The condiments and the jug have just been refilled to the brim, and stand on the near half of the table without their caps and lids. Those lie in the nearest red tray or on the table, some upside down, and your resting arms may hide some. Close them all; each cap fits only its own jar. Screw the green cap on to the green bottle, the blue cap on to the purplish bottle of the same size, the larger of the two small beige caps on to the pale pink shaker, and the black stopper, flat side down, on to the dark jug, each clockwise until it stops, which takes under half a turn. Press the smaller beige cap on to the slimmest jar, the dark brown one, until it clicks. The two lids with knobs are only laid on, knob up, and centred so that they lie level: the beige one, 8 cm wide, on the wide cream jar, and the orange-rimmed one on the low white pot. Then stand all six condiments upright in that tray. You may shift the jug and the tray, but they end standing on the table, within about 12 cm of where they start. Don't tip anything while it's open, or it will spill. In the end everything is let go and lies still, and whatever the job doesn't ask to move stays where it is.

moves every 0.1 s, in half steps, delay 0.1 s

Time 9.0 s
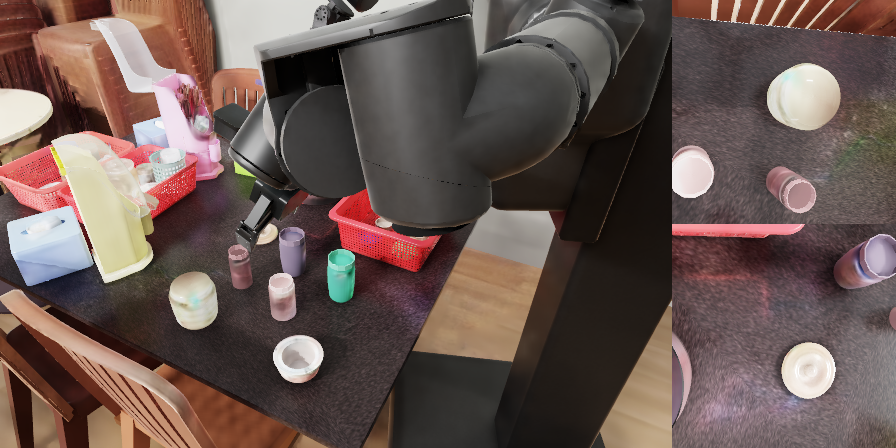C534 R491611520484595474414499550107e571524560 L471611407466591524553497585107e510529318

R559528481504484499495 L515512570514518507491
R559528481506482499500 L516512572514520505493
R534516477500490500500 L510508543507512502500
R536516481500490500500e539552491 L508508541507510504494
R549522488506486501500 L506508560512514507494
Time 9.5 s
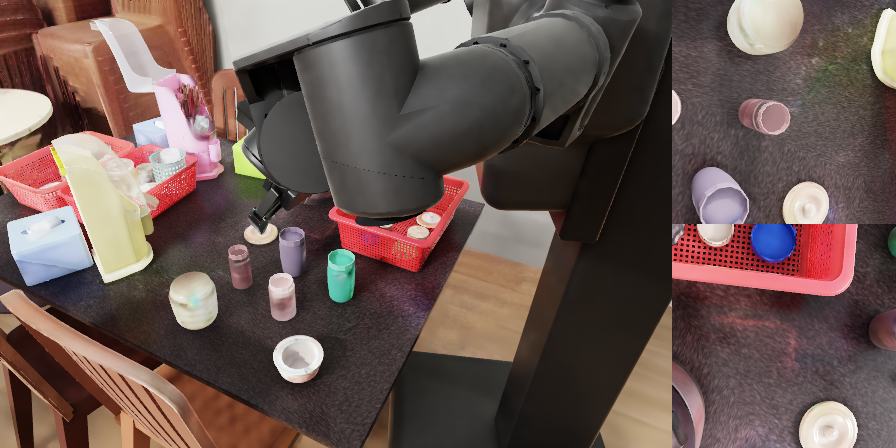C534 R502616518487597478408497539102e583541561 L473613422464586538564493576096e504532324

R569534479505484497500 L514512573514520507495
R544522485503490497500 L509508545509512504500
R544522485501490498494 L508508543507510504494
R552524487506486499494 L509508562512516507494
R569534481505484497500 L514512573514520507500
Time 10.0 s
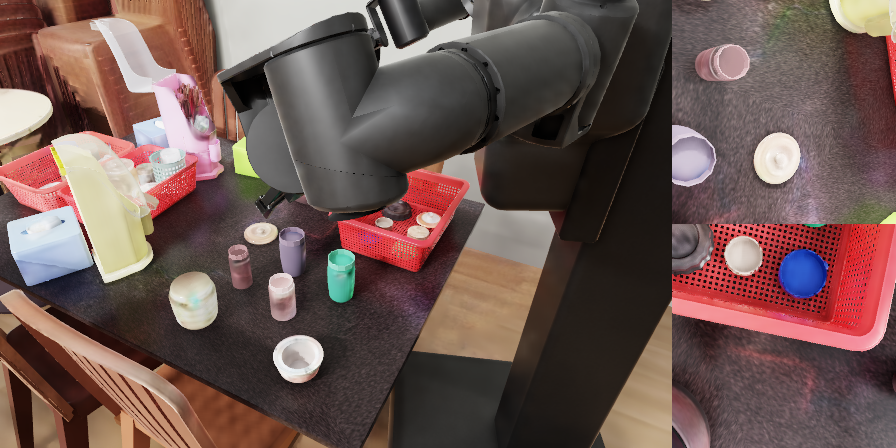C534 R515623514491598482404497527098e593546558 L476614437466579551575490565087e499535331

R544520487503488497500 L508510541507510502500
R542524488503488497500 L508508543507510504494
R545532489506484501500 L507508562512516507494
R562542483505482497500 L514512573514520507500
R542528488503488497500 L506508542509510504500
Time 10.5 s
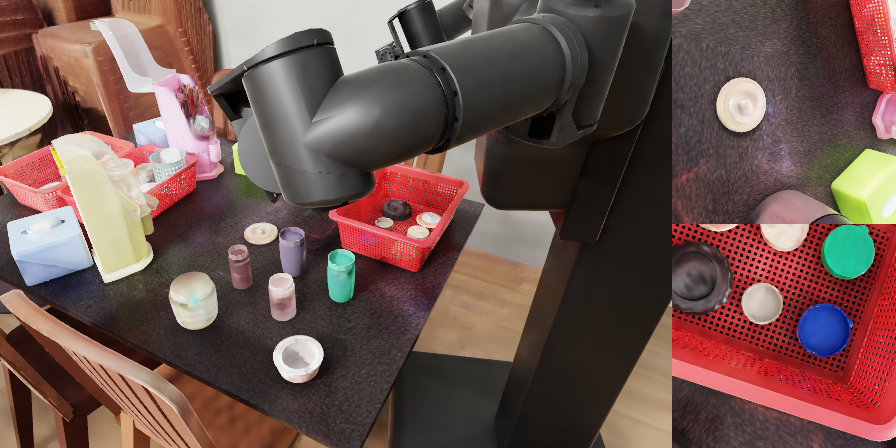C534 R527631512494599487401496514097e599546557 L478616452469571564584489553081e494540340

R536534489503488497493 L508510543509510504494
R535546491508482498493 L509510562512516507494
R547558489509480494495 L514512573514518507500
R531536490505486497500 L507508544507510502500
R523540494505488497500 L506510542507510502494
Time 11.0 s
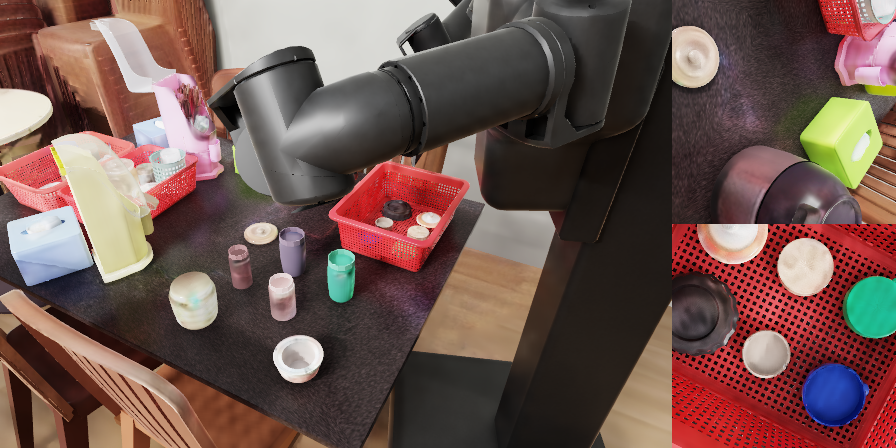C534 R536641510498600492400498501090e591542558 L481618466474564573590488542075e490546349

R517556496508484498500 L506508560512516507494
R522566499509478496500 L513512571515518509495
R514538505508484498500e369460501 L508508543509510504500
R509542502507484496494 L507510544507512502494
R506560501508484498494 L507508562512516507494
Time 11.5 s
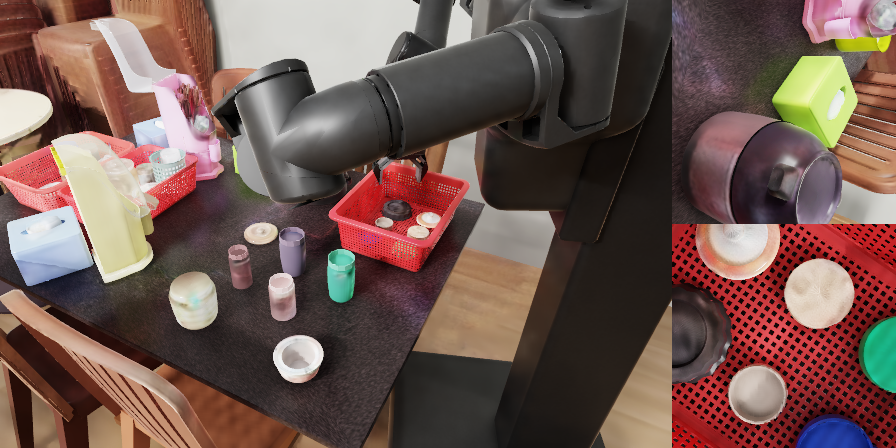C534 R538653509499600498401499488089e565536560 L483620479481555581595490529067e489551358

R505570497508482498495 L512510573515518509500
R511544495503488497500 L508510541507510504500
R506516499 L504508542507510504494
R500502500 L506508560512516507494
L510510567514516507500
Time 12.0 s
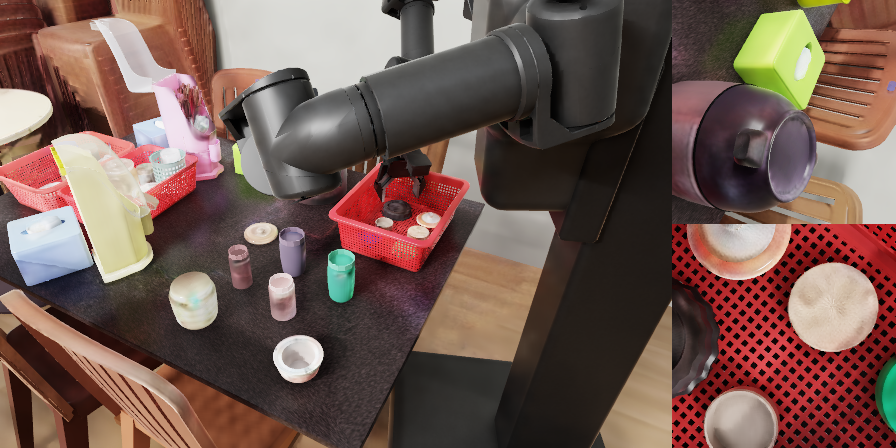C534 R539662509500600501402500480084e553540557 L485621494490545589599495514059e488556369

L507510544509510504500
L505508536507508502494
L503506536507508502494
L504506534505508503500
L504506526505506503500e514530513
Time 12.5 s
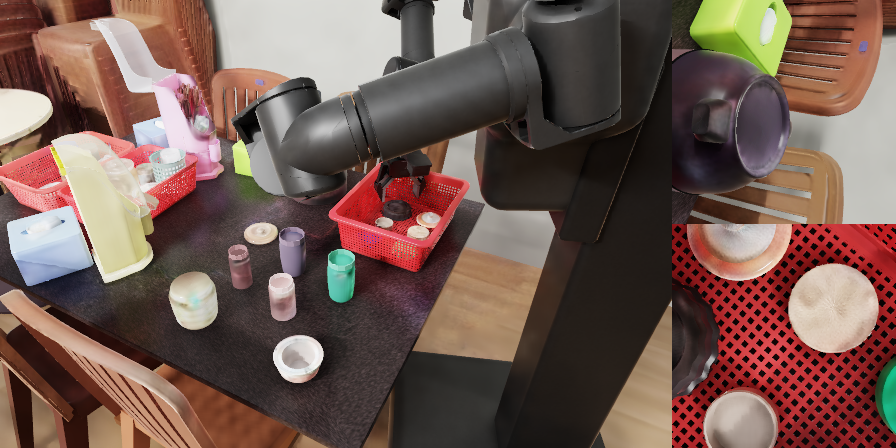C534 R539662509500600501402500479084e553540557 L487623504496539592600497506053e490561377

L503502522505506503500e515530509
L502504518
L499502515502502501500
L503504512
L501504512502502501500
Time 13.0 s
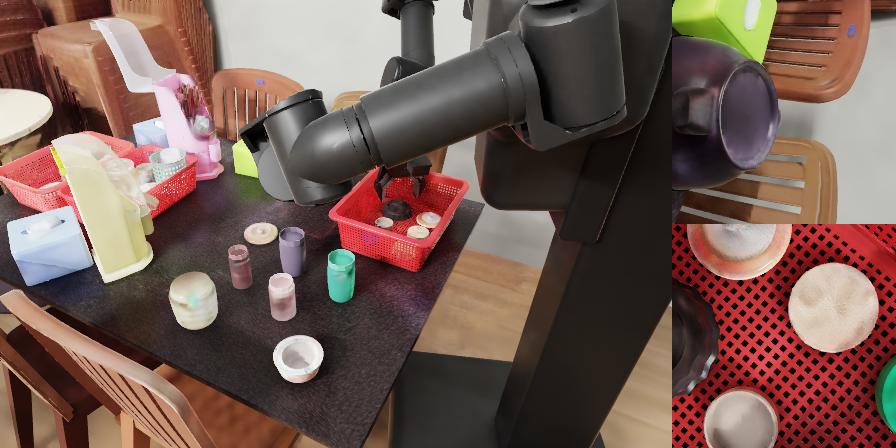C534 R539662509500600501402500479084e553540557 L487623509499536593600499501052e492566381

L503502514504504501500e512522505
L501502512e513524503
L499504504
hold
hold
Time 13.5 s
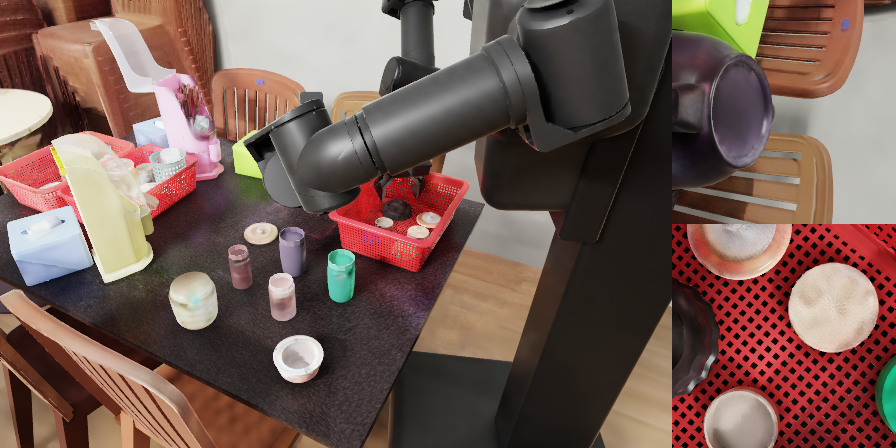C534 R539662509500600501402500479084e553541557 L488624511500534594600500500052e494569382

hold
R500518502500500500513
R501532504500502500513
R503534505501502498510
R503520503
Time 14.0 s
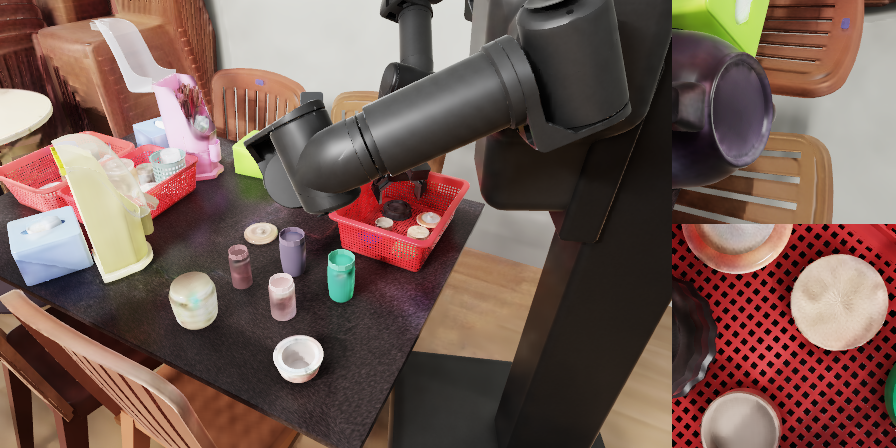C534 R539667510500600501402500480097e552543557 L488624511500534594600500500052e494569382

R502516501
R502518500
R502518500
R501514498
R501514498
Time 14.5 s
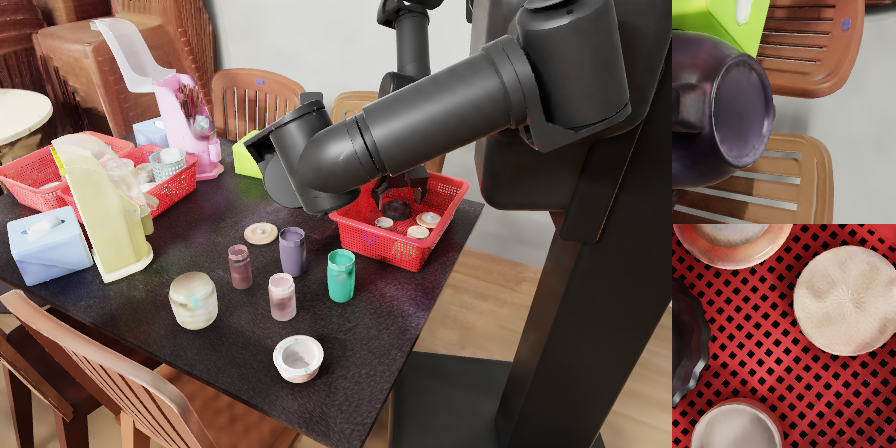C534 R539671510500600502402500480097e550545555 L488624511500534594600500500052e494569382

R501514498
R502512500
R500508500
R500506500500500498470
R500504498500500500470
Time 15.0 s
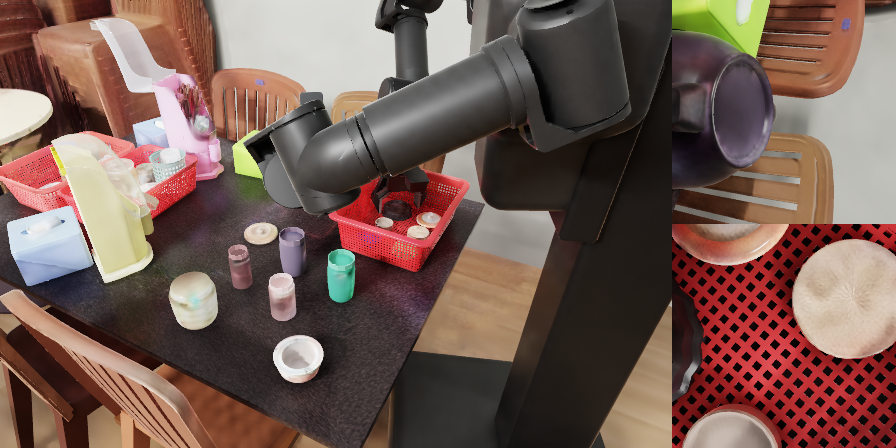C534 R539673510500600501402501480090e549547555 L488624511500534594600500500052e494569382

R501502498500500500478
R501500498500500500488
R501500498500498500488
R501500498500498500488
R500474500 L500506518500498500500
R500448500500498498490 L499512539500494500500
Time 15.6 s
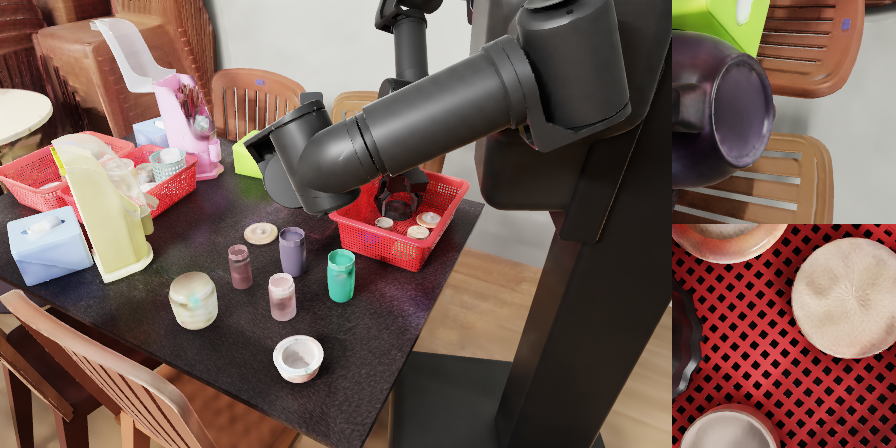C534 R540671510501600502402501479079e550545555 L487624512500534594600500500052e495569383

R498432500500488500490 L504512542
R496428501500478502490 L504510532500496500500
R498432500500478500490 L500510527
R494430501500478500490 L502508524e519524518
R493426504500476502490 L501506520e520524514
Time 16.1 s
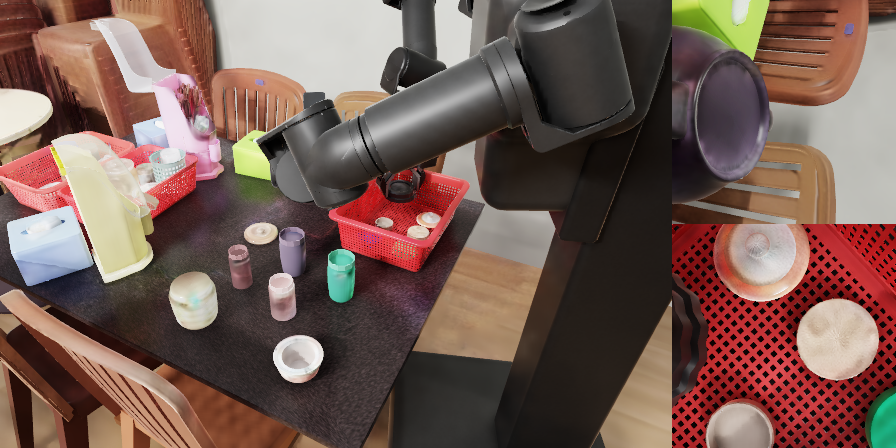C534 R540654510501600501407502463073e553531557 L488627520497535594600501503052e498573391

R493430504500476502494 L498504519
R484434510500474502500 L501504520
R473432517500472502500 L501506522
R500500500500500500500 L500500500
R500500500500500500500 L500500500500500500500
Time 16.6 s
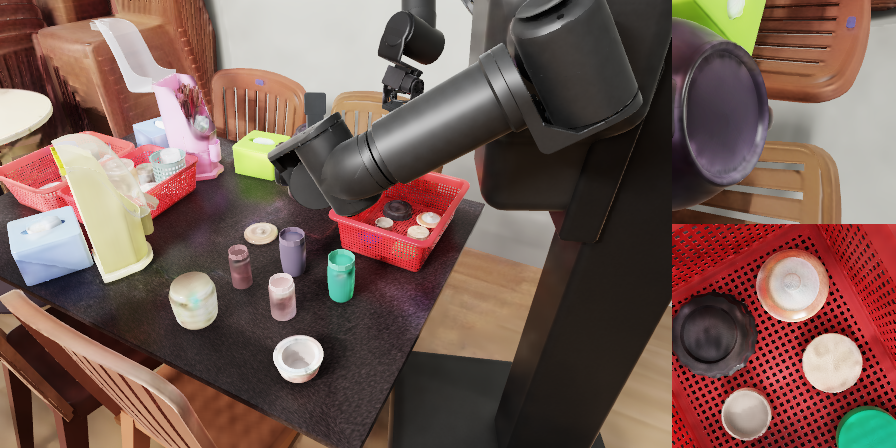C534 R537641511500600501415500447067e553513555 L488629524497535594600501502052e502577394

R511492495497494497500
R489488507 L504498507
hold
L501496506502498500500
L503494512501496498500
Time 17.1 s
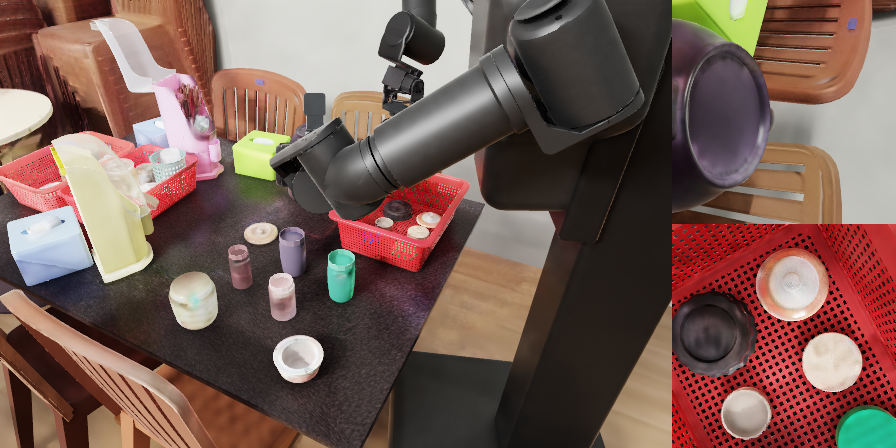C534 R538641510501600500416501446067e553514556 L487629524497535594600502503052e503579393

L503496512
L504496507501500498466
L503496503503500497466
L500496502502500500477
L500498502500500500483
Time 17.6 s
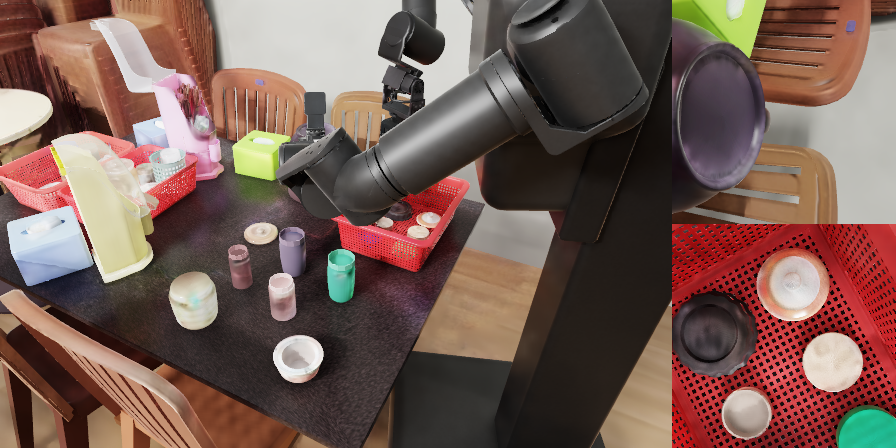C534 R538641510501600500416501445067e553514556 L488629525496534594600501504036e505582394

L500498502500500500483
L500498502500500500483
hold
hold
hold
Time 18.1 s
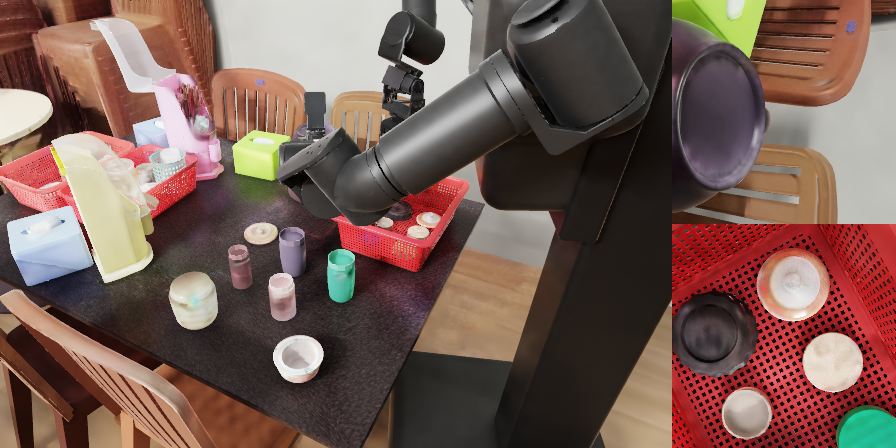C534 R538641510501600500416501445067e554517556 L487629525496535594600500504036e505582394

R504524499500512500508
R506550501502526500508
R510562500501530498517
R511556495500526498513
R510548498500524500508
R508528498500514500500
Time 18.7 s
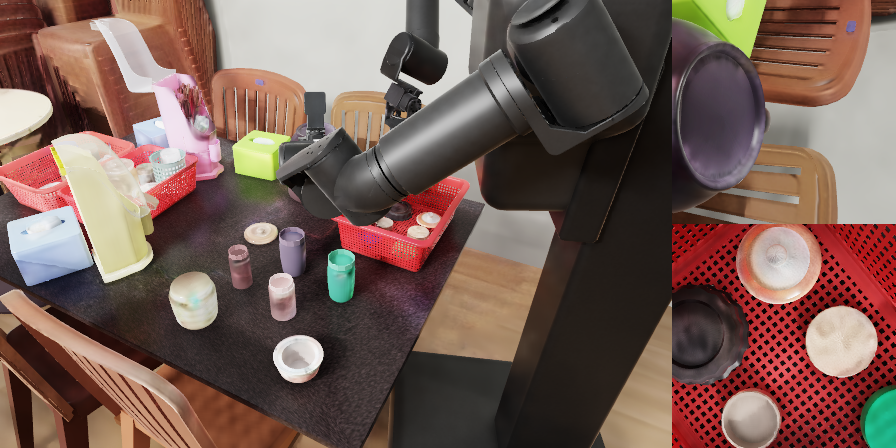C534 R538653511500600502406500465085e557530559 L487629525496535594600500504036e505582394

R508522498500510498512
R502524501500512500512
R502524501500512500508
R504520501500510498500
R504516501500508500500
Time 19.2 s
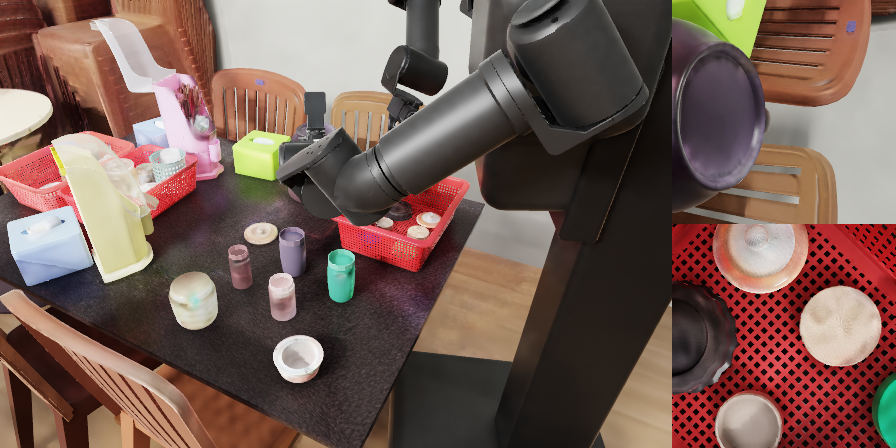C534 R539658510501600501404501473097e557536559 L488629525496535594600500504036e505582394

R503514503502508500500
R504514501502508500500
R500514500500506500500
R502514501500506500500
R500508502
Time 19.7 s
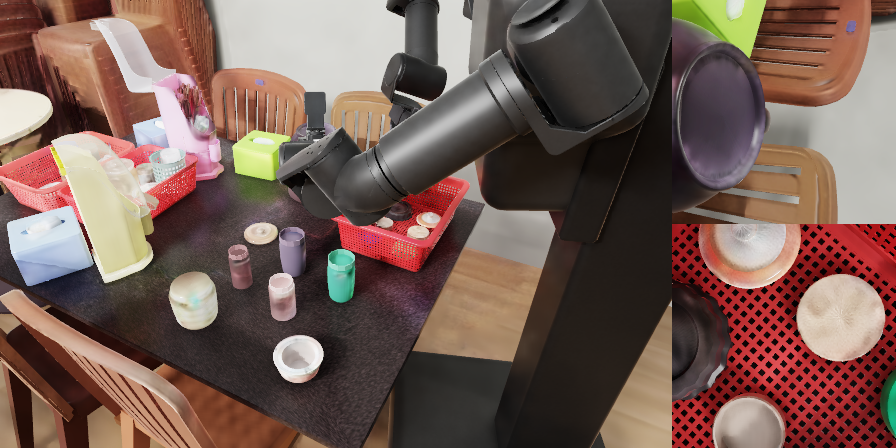C534 R540662510500600501402500479097e556539558 L488629525496535594600501504036e505582394

R502504501
hold
hold
hold
R499518502
R500532500
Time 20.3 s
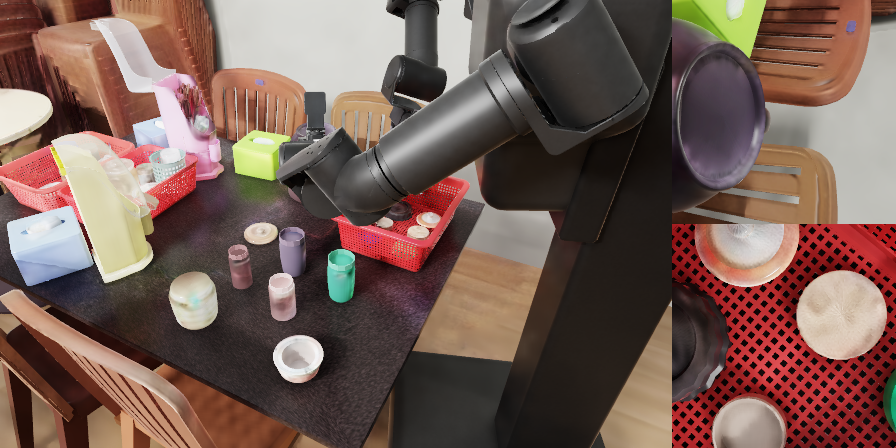C534 R540663510500600502402500480097e556541558 L488629525496535594600501504036e505582394

R502534500
R504524499
R502518500
R501518498
R501516498
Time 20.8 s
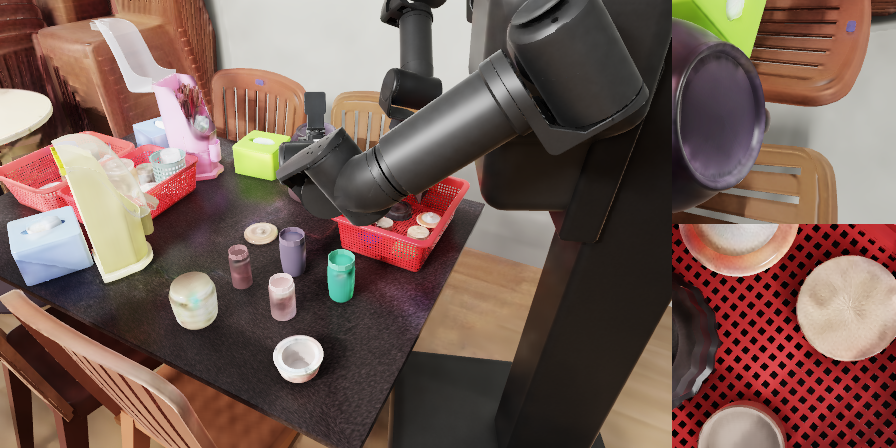C534 R540669510500600502402500480097e552545556 L488629525496535594600501504036e505582394

R502514500
R502514500
R500514500
R500512500
R500508500
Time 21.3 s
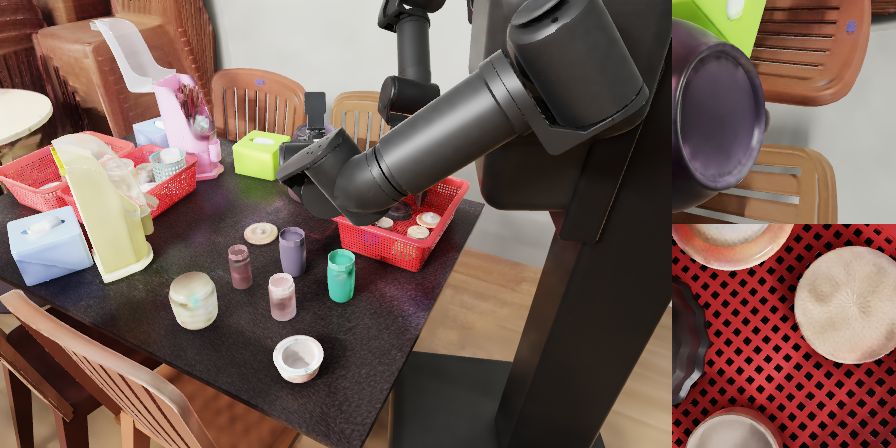C534 R540673511500600502402500480097e550547555 L488629525496535594600501504036e505582394

R502504500500500498470
R501502498500500498470
R500502500500500500478
R500502500500500500487
R500500500500500500487
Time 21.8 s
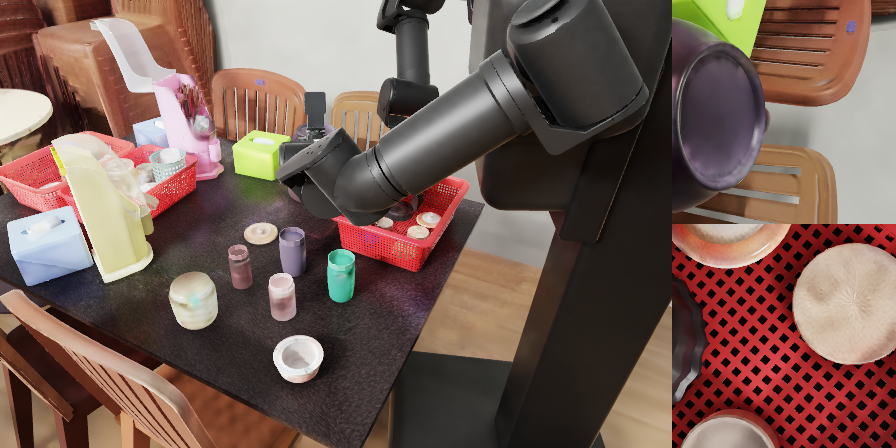C534 R540673510501600502402501479080e551545556 L488629525496535594600501504036e505582394

R500500500500500500487
R500474500
R500448500500498500490
R498420499498484500490
R498402499498470500490
R494394501500466502490
R490394502500466502490
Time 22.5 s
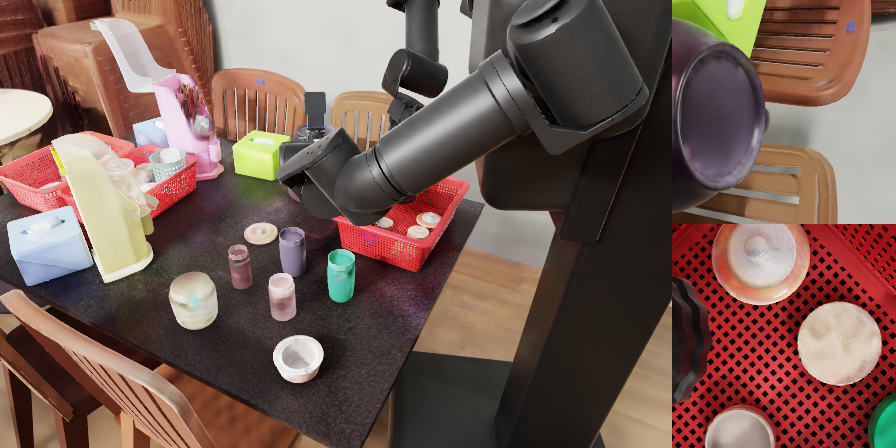C534 R541654510502600502408502461080e556531558 L488629525496535594600501504036e505582394

R476402510499464502490
R464410519501464504490e474366467
R446424534503464503490
R439436536502464501490
R430454544503470503490
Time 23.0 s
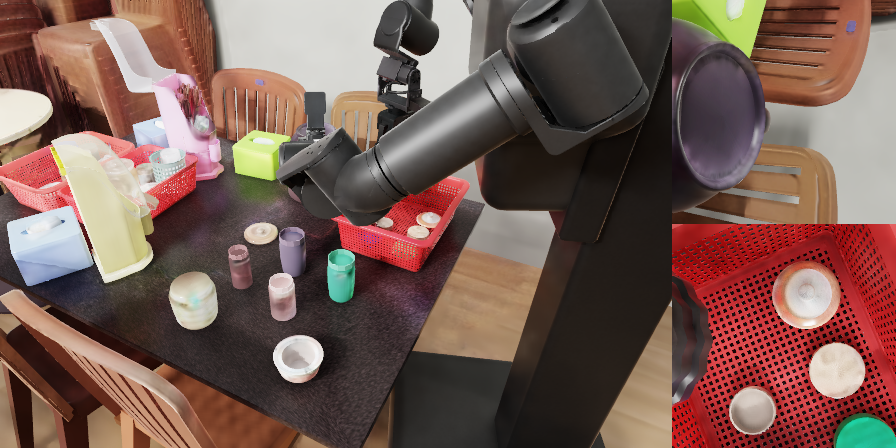C534 R533633514502600501426502433080e553505553 L488629525496535594600501504036e505582394

R432468541501474504490
R435474538501476504490
R435476536503476503490
R435476536500476502490
R434478535500476502490
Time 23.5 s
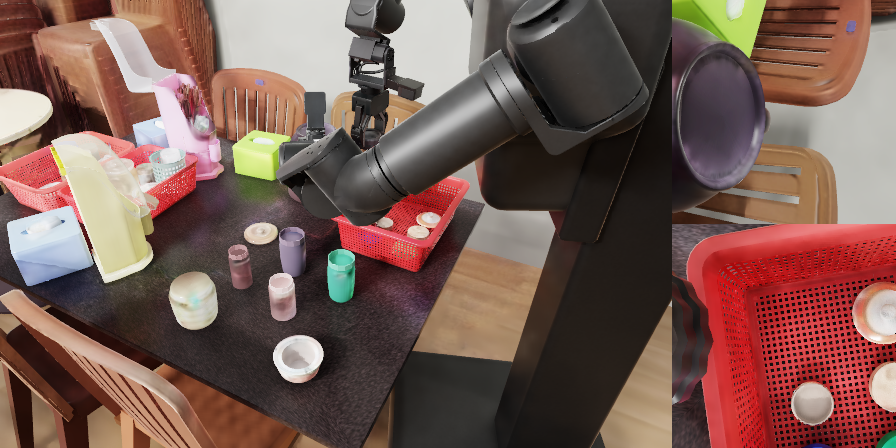C534 R518626523500600501443501418080e550495547 L488629525496535594600501504036e505582394

R435478536502476501490
R436478534500474500490
R439480536500476502490
R439480536502476501490
R442480533502478500490
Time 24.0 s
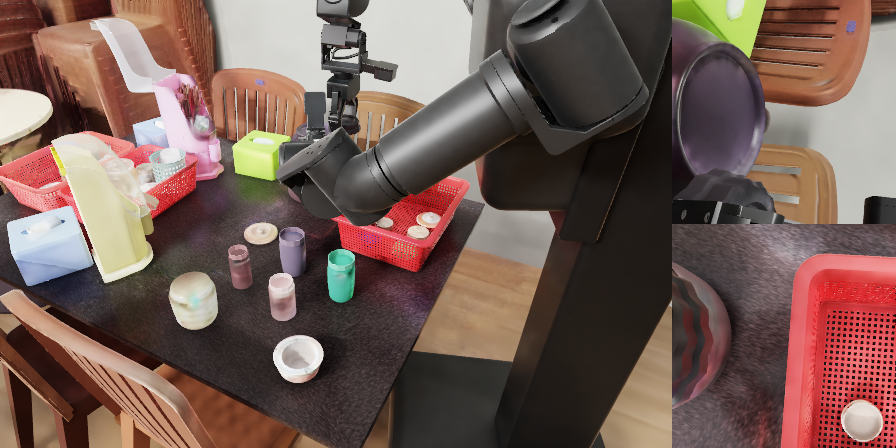C534 R502621532500600501463501407080e543494542 L488629525496535594600501504036e505582394

R447482529500480500490
R462488522500486500490
R469494518500488500490
R475498514500486500490
R478500512502488500490
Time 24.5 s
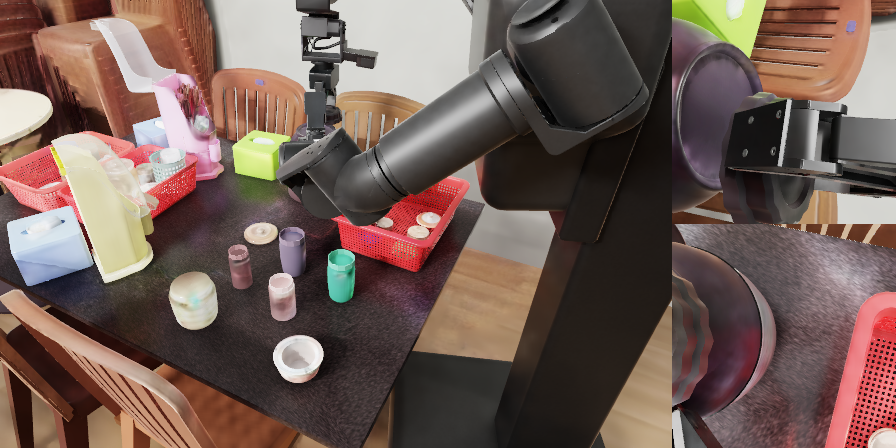C534 R493618537499600501476501403080e537495539 L488629525496535594600501504036e505582394

R482500509500492500490
R485500508500492500490
R489500507500494500490
R489498505500494500490
R489498505500494500490
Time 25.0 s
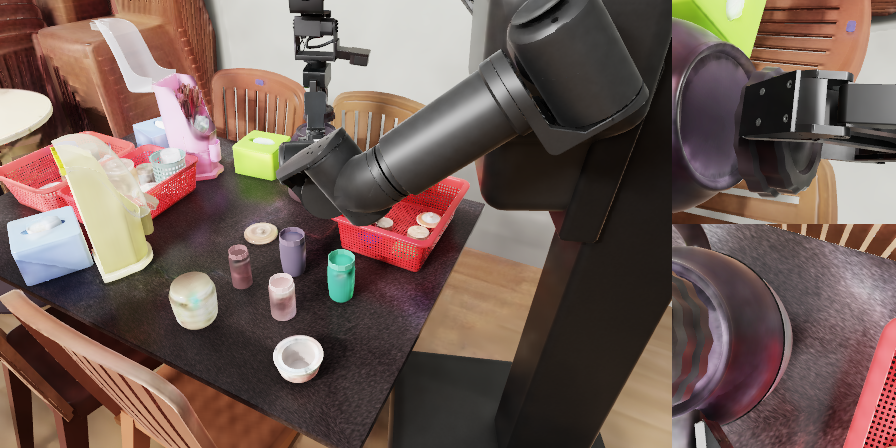C534 R489618539499600501482501402080e534496538 L488629525496535594600501504036e505582394

R489500505500494500490
R493500504
R496500501
hold
hold
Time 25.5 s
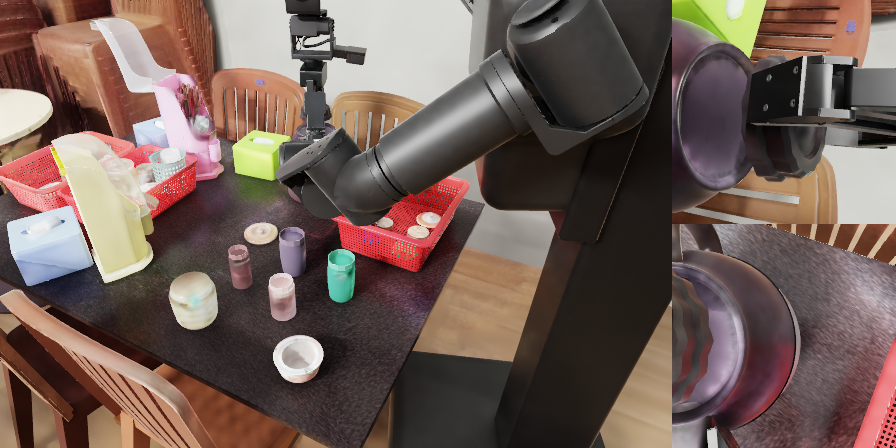C534 R487618540499600501485501401080e533497537 L488629525496535594600501504036e505582394

hold
R500504500
R498510500
R498512500
R498508499
R498508499
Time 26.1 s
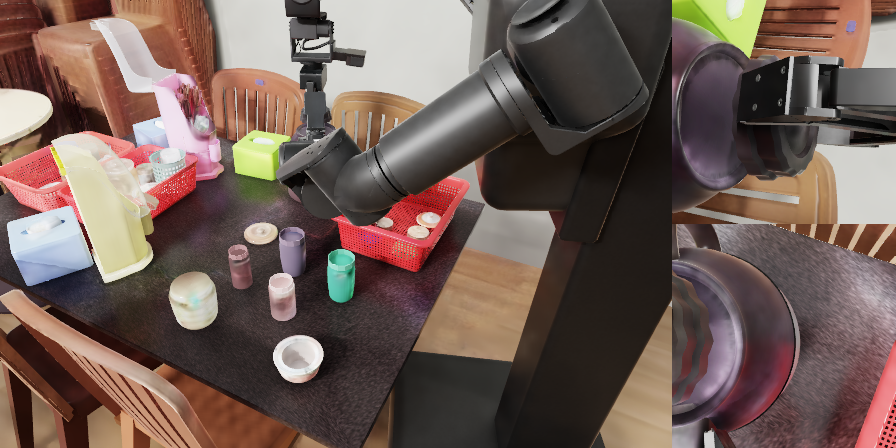C534 R487619540500600501485501401080e532498537 L488629525496535594600501504036e505582394

R498510499
R498512500
R498508500
R498508500
R496510499
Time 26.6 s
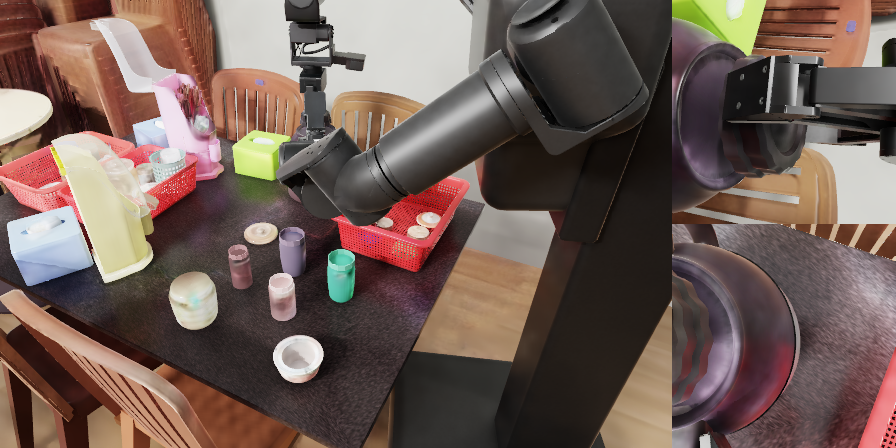C534 R487622540500600501485501401080e531500537 L488629525496535594600501504036e505582394

R496514499
R498508500
R500508500
R498510500
R498512500
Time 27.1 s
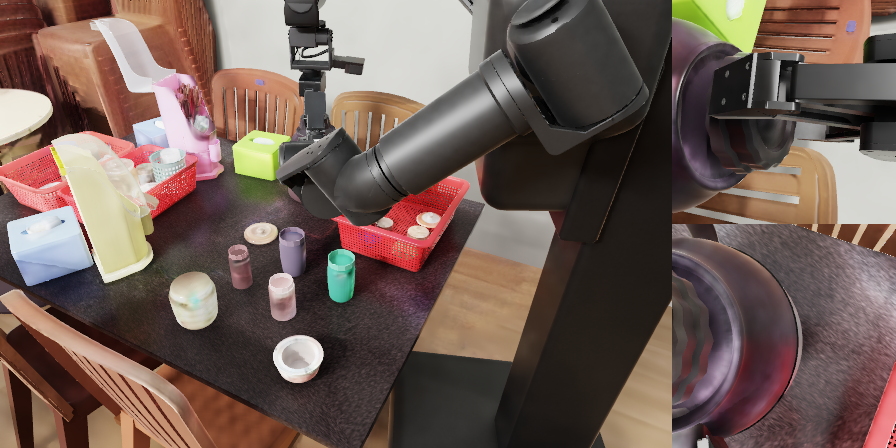C534 R487624540500600501485501401080e530501537 L488629525496535594600501504036e505582394

R498508500
R498506499
R498506499
R498506500
R498506500
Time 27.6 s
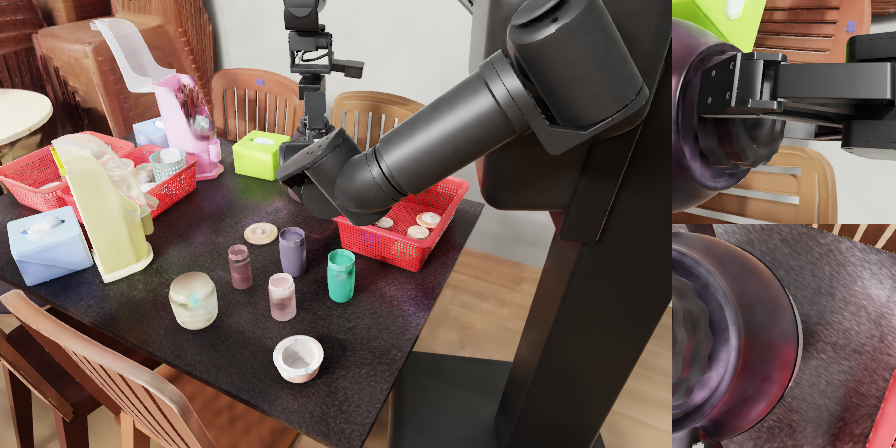C534 R486626540500600501485501401080e529502537 L488629525496535594600501504036e505582394

R498506500
R500508500
R500510500
R500510500
R498508500
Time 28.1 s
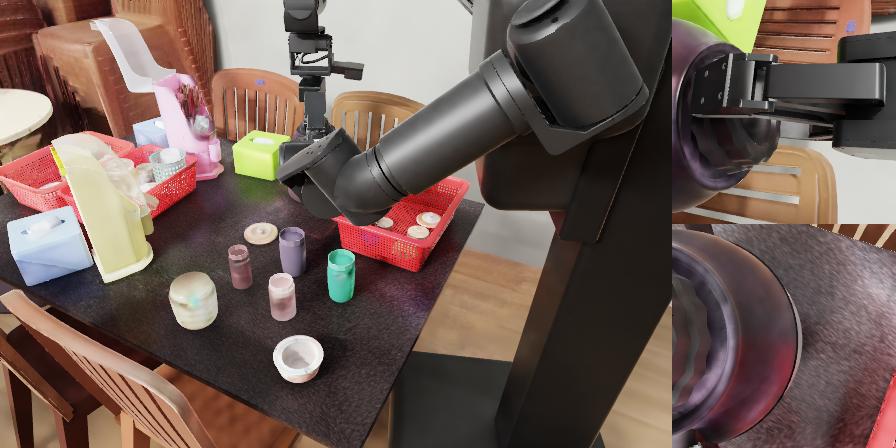C534 R486627540500600501485501401080e529503537 L488629525496535594600501504036e505582394

R498508500
R500500500
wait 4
R500502502500516500490
R500502502500532500490
R500502502500538500490
R500502502500540500490
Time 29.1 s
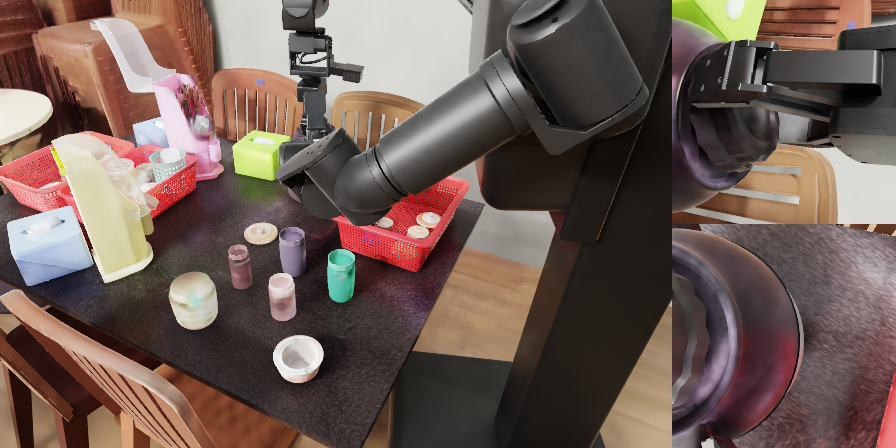C534 R486627540500600502467501406080e529503538 L487629525496535594600501504036e505582394

R500502502500540500490
R500502502500538500490
R500502502498536500490
R500502502499536502490
R500502502500536502490
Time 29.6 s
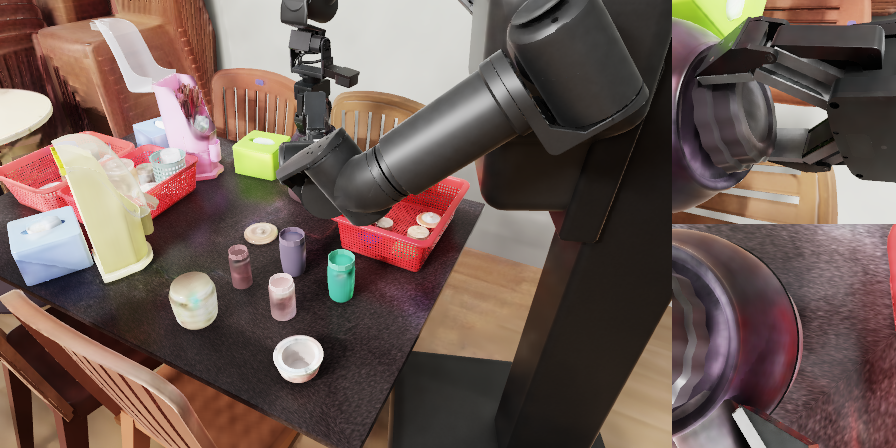C534 R486627541501600501437501422080e532503540 L487629525496535594600501504036e505582394

R500500500500536500490
R500502500500534500490
R500502500500532502490
R500502500499532502490
R500502500498532500490
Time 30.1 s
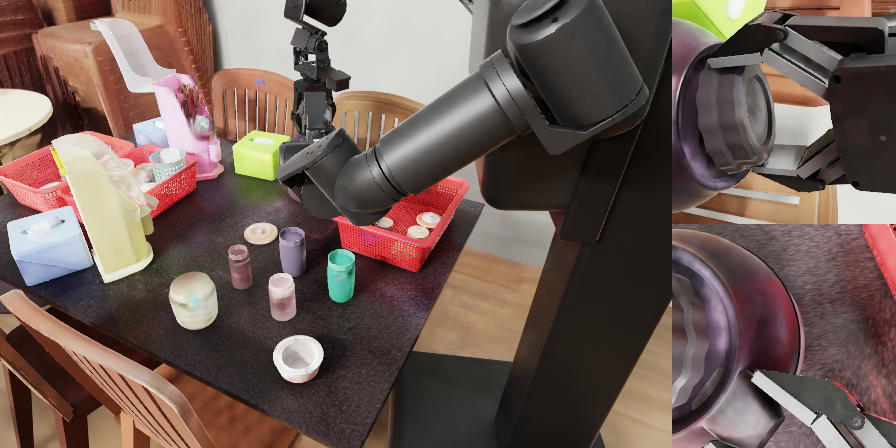C534 R486627541501600502416502445080e534503542 L487629525496535594600501504036e505582394

R502502500500532500490
R502502500500532500490
R500500500500500500490
R500500500500500500490
R500500500500508500490
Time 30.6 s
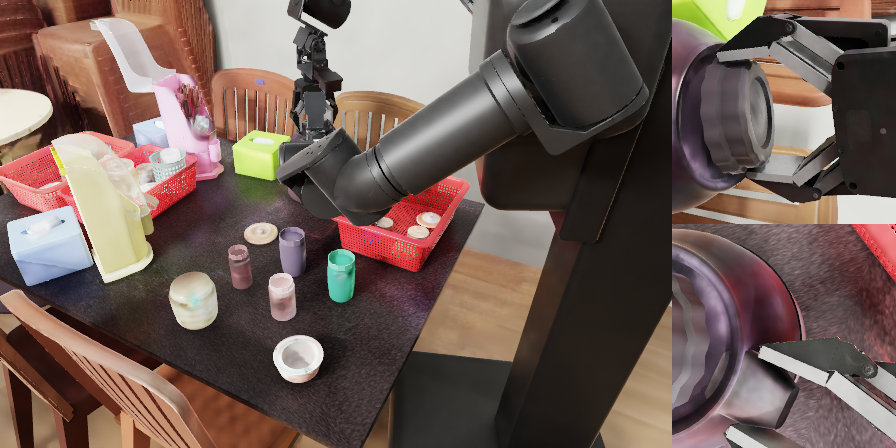C534 R486627541501600502409502459080e536503543 L487629525496535594600501504036e505582394

hold
hold
R500500500500484500490
R500500498500468500490
R498502499500464498490
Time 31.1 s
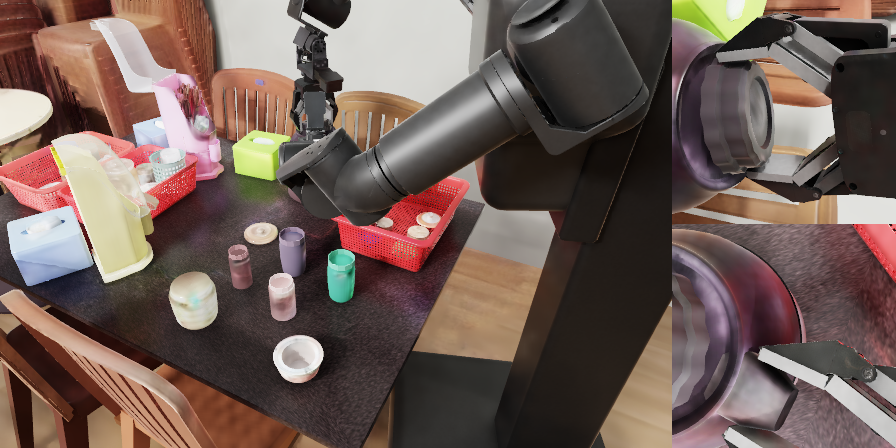C534 R486627541501600502413502450080e535503542 L487629525496535594600501504036e505582394

R498502499500464498490
R498502500500478500490
R500504500500494500490
R500506500
R500508500
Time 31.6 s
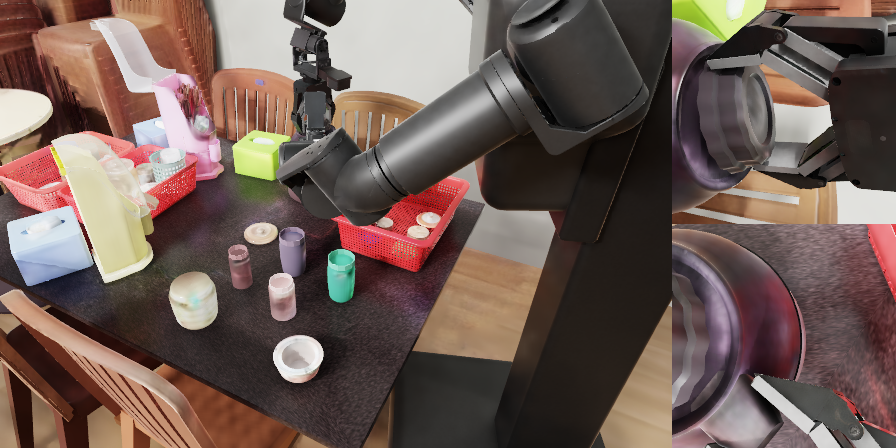C534 R486627541501600502422502437080e534503542 L487629525496535594600501504036e505582394

R500500500
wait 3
R500498500
R500496500
R500494500
R500494500
R498494500
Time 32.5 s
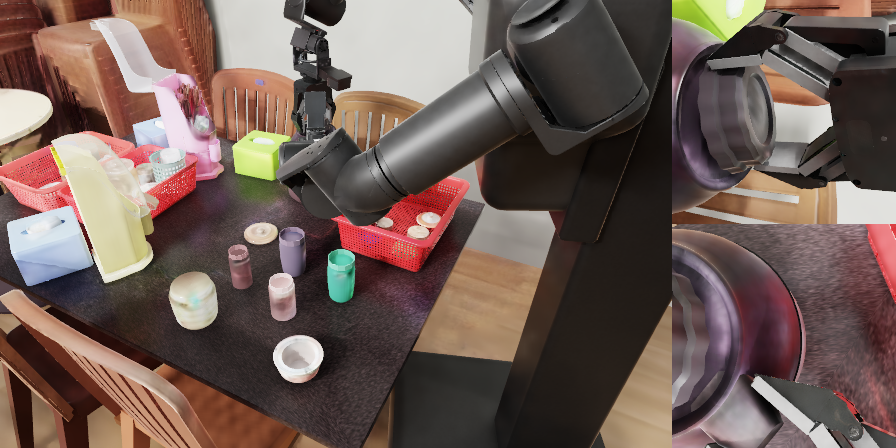C534 R486627541501600502422502437080e534503542 L488629525496535594600500504036e505582394

R498494499
R498496499
R498496499
R496496499
R498496499
R498498499
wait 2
R498502499500510500490
R498506499500520500490
R501506498500522500490
R502504500500522500490
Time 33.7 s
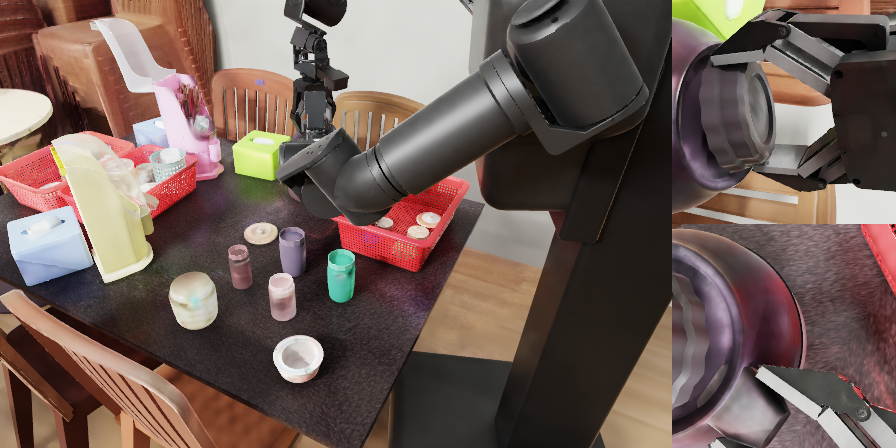C534 R486627541502600502416503446080e535503542 L487629525496535594600500504036e505582394

R502502500500522500490
R502502500500524502490
R502500500500524502490
R500500500500500500490
R500500500500500500490
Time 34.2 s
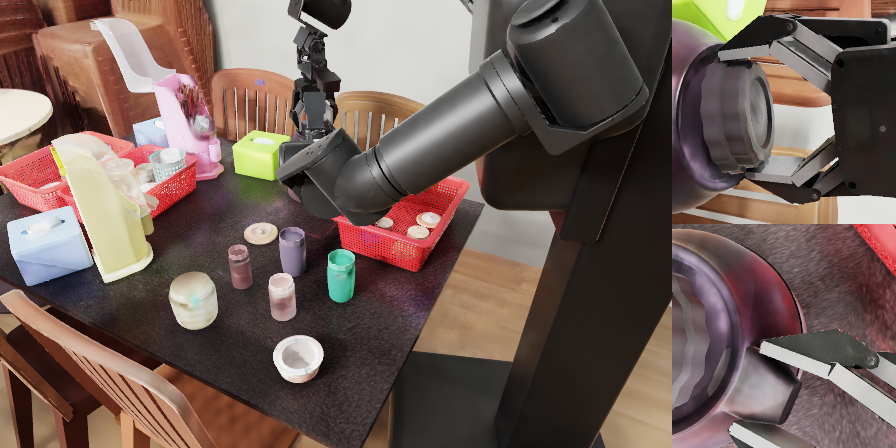C534 R486627541501600502409502459080e536503543 L487629525496535594600501504036e505582394

hold
hold
hold
hold
R500502500500486500490
R500502498500470500490
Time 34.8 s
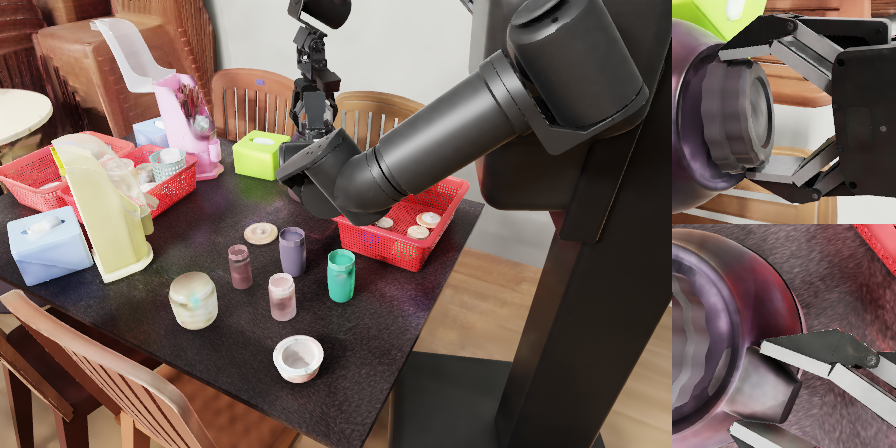C534 R486627541501600503410502457080e536503543 L487629525496535594600501504036e505582394

R498502499500464500490
R498502499500464500490
R498502499500464500490
R498502499500464500490
R498502499500464500490
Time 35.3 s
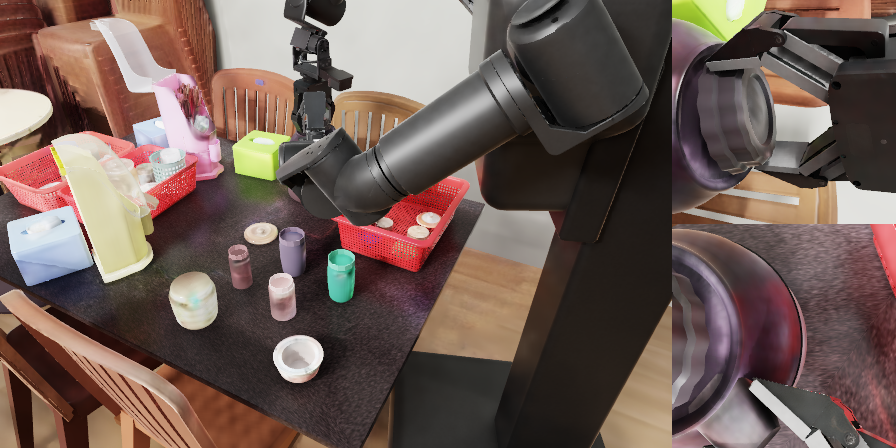C534 R486627541500600503429502430080e534503541 L487629525496535594600501504036e505582394

R500502498500464500490
R500502498500464498490
R500502498501464498490
R500502498502466500490
R500502498500466500490
